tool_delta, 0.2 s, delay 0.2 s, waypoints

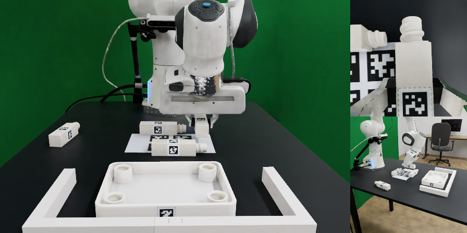R 66 222 728, 2 91 40, 100 -2 -2, 30. Camera 279, 0 28 96, 100 -1 0

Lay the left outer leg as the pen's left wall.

R493492527503500499470
